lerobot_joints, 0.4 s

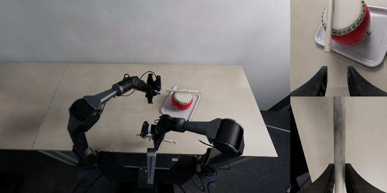R joints 65 93 -46 6 42 -22, 119 -47 69, 1 12 -99, 99 -15 -1, 13. L joints -36 106 -80 -37 33 85, 359 -50 185, 33 -61 -72, -92 -3 -40, 26. Camera -160 -6 917, 54 3 -84, 5 -100 -1
{"right_j1.pos": 64.9, "right_j2.pos": 92.5, "right_j3.pos": -46.1, "right_j4.pos": 5.5, "right_j5.pos": 42.2, "right_j6.pos": -21.8, "right_grip.pos": 14, "left_j1.pos": -36.0, "left_j2.pos": 106.2, "left_j3.pos": -79.6, "left_j4.pos": -36.8, "left_j5.pos": 32.6, "left_j6.pos": 84.7, "left_grip.pos": 27}

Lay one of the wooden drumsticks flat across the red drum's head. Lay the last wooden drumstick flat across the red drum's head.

{"right_j1.pos": 59.9, "right_j2.pos": 91.1, "right_j3.pos": -46.7, "right_j4.pos": 4.9, "right_j5.pos": 44.1, "right_j6.pos": -26.9, "right_grip.pos": 0, "left_j1.pos": -20.8, "left_j2.pos": 89.2, "left_j3.pos": -59.3, "left_j4.pos": -43.9, "left_j5.pos": 38.6, "left_j6.pos": 101.5, "left_grip.pos": 27}
